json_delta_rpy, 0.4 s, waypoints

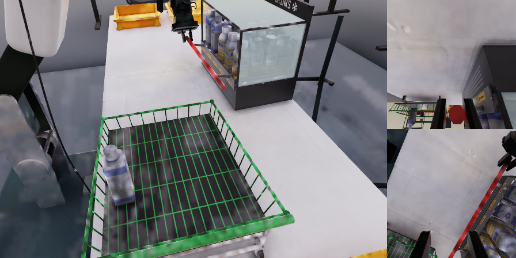R 306 15 328, -7 13 -99, 88 48 0, 47. L 409 212 131, 3 -57 -82, 100 6 0, 22. Camera 195 -957 575, 15 76 -63, 98 -21 -3

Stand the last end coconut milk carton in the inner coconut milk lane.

{"right": {"position": {"x": 0.0, "y": -0.1, "z": -0.1}, "grip": 1.00}, "left": {"position": {"x": -0.3, "y": -1.4, "z": 0.1}, "rotation": {"roll": -0.4, "pitch": 0.1, "yaw": -0.3}, "grip": 1.00}}
